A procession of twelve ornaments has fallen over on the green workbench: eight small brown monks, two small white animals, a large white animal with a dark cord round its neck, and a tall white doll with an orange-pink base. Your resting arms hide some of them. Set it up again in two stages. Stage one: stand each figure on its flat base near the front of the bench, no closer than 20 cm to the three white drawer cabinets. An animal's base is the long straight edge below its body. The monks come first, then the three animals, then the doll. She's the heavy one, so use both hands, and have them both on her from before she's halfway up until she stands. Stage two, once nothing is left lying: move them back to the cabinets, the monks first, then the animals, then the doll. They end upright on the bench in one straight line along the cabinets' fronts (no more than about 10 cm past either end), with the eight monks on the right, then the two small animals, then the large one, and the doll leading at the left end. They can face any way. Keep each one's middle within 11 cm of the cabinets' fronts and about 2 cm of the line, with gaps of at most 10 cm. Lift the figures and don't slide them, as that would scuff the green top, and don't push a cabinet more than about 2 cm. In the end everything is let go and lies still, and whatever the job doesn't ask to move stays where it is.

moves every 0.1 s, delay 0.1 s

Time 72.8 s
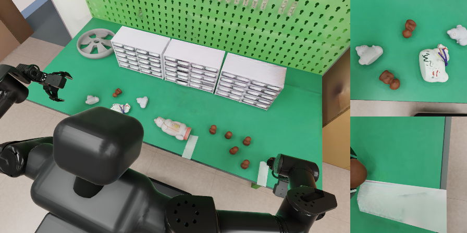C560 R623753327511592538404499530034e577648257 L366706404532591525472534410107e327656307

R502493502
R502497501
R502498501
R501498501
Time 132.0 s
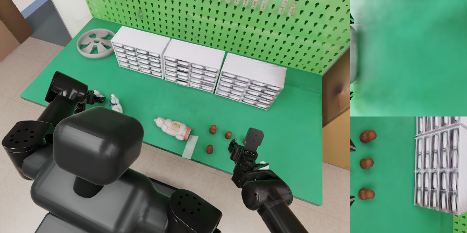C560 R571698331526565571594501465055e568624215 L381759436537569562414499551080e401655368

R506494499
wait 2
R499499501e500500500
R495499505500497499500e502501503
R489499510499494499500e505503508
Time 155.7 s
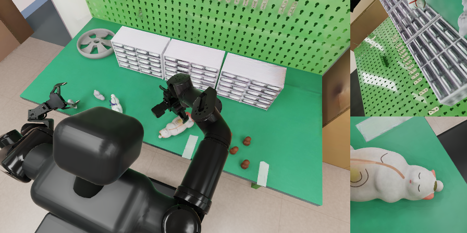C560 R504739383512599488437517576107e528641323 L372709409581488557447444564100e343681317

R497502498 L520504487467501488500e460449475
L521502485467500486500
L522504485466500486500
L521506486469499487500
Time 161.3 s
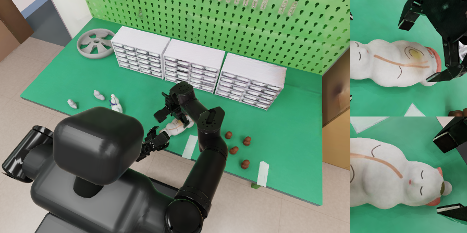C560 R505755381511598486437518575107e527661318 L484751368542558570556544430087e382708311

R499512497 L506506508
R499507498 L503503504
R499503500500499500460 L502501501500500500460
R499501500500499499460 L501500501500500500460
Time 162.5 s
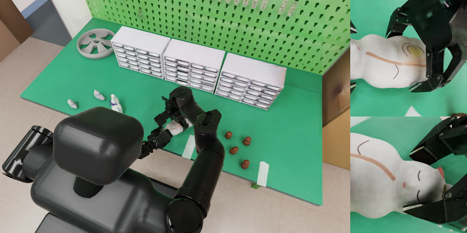C560 R505757380512598486437518575097e527662318 L486752369542559569556543429060e384708313

R500482502 L500481505
R500486502 L500484505
R500491502e505501498 L500490505
R500495502e502503498 L500494505
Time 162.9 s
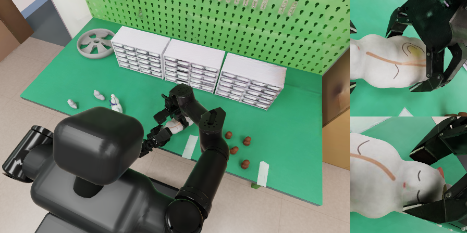C560 R505751380512598486437519575097e529660318 L486747369542559569556543429060e385708313

L499497503
L499498503
L499498503
L499498503
L499498503
L499498503
L500498502
L500498502
L500498502
L500498502
L500498502
L500498502
L500498502
L500498502
L500498502
L500498502
R500500498499502502490 L498496503500502501490
R500499497498504503490 L497493505499505502490
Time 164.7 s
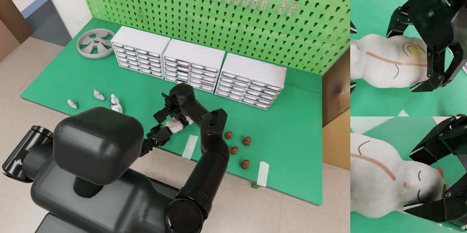C560 R505751380510598486437517576097e530661317 L486747369542559569555543429060e384707316

R499497495496508506490 L496489507497509505490
R498496494494512508490 L494485509496512509490
R497494495494514510490 L494482512496513510490
R496494495494514510490 L495481513496514510490
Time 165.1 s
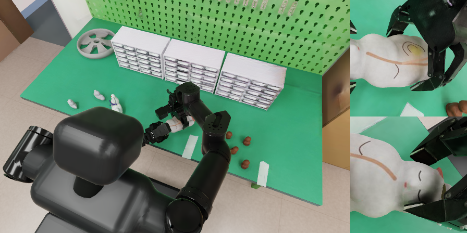C560 R504749378497598478448517584097e532662316 L484742371546569556538542418059e384703326

R496494495495514511490 L496480513497514511490
R495494494495514511490 L497480513498514511490
R495494494495514511490 L499480513498514511490
R494494495496514512490 L499481513498514511490e508458549
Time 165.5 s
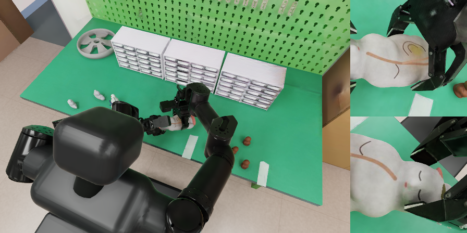C560 R502746377476594474464516592097e536664313 L482736374544579541513540409059e386692343

R494494495497514512490 L501482513499514511490e509452547
R494494495498513512490 L501482514500514512490
R493494495499513512490 L502482513501514512490
R492494495499514512490 L502483512502514512490
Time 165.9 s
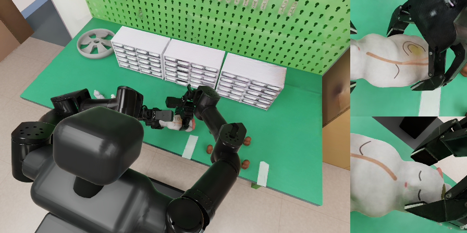C560 R501743375456587479481514597097e543666307 L483730376538588529487536408058e390673359

R491494495499514513490 L503484511502514512490
R491494496500514513490 L504484511502514512490e519438523
R491494496501514513490 L505485511503515512490e522438518
R490494497502514513490 L505484511504515512490
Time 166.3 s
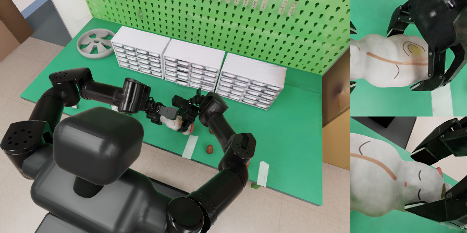C560 R499741374438578490500512599097e550669299 L484724379528593522462532413058e396652368

R490494496502513513490 L505486508505515512490
R490495495502513513490e514507478 L506488507505515512490
R491495496503514513490e513507476 L506490506506515513490
R491495496504513512490 L506491505506514512490
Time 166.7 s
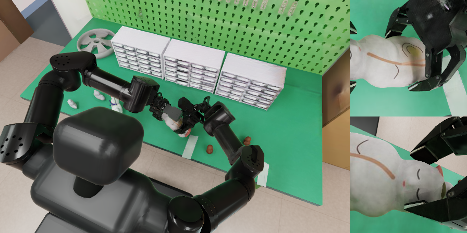C560 R496739374425566508520510598096e556673289 L486719380517596522439528426058e406635370

R491495496505513512490 L505492504506514512490
R490495496505513512490 L504492504507514512490
R490495496506513512490 L504493502507514512490
R490495496506513512490 L505494501508514511490
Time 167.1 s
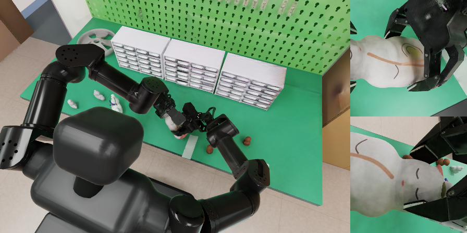C560 R494738374420552530539507592096e559677279 L489716380506596528421522443058e416623367

R490495496507512511490 L504495500508514511490
R490495497507513511490 L504495500508514510490
R490495497508513511490 L503496499509513510490e517491492
R489496496509513510490 L503496498510513510490e516495492
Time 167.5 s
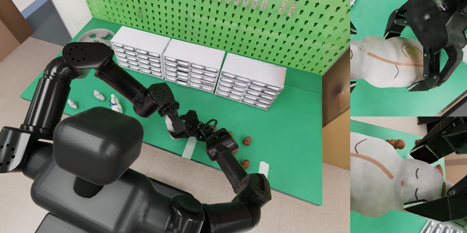C560 R493736374422536552557504582096e558682269 L492713378500593538408515464058e424616363

R489497496509512509490 L502499496509513509490
R489497496509512509490 L501499496510513508490
R489497497509511509490 L501499496510513508490
R489498497509511508490e487514492 L500500496510512507490e510503496
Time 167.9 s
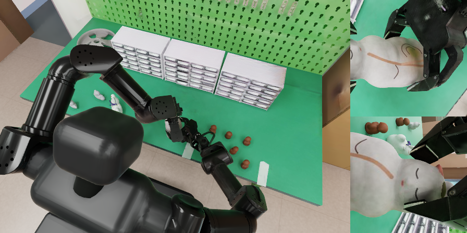C560 R492736374431520570572502570096e555688262 L494713375499587549401508485057e430614360

R490498498510511506490e486513495 L499501496510511506490e503514503
R489502496509509505490 L498506494508510505490
R488506496506505504490 L497510497505506504490
R489508497503502503490 L496512500504503503490e500518505
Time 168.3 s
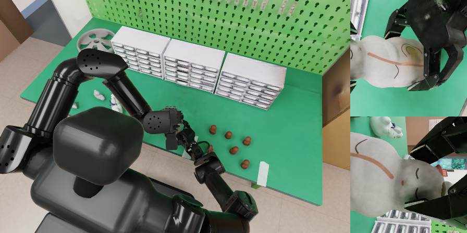C560 R491736374442506582582500558096e550693260 L495713372502581559400501501057e433617360

R491506498503501502490 L498510502503501501490e499518505
R492506498 L497510503
R492505499e498500508 L498508504
R493503500e500499509 L498507505
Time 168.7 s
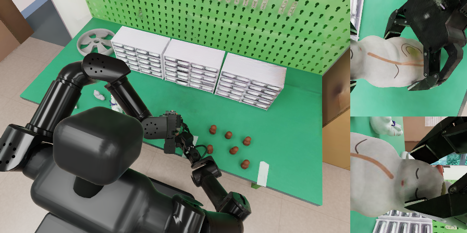C560 R491739374444503583583500556096e546696260 L495717372502580561400500504057e432623361

R493503500 L499506505e492518507
R493504499 L499507503e490522508
R492504498 L497508502
R492504497 L497507501
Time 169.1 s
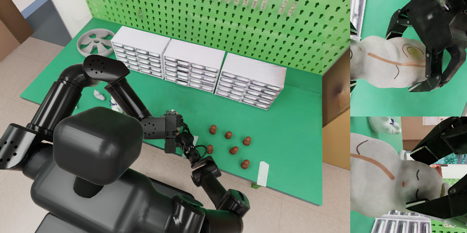C560 R491739375445502583583500555097e546696262 L495717373503579562400501503057e431627363

R492503497 L497507501
R492503497 L496507501
R492503497 L496507501
R492503497 L496507501
R492503497 L496507501
R491503497 L496507501
R491503497 L496507501
R492503497 L496507501
R492503497 L496507501
R492503497 L496507501
R492503497 L496507501
R491503497499498499514 L496507501499499501527
R491503497499498499511 L496507501499499501527
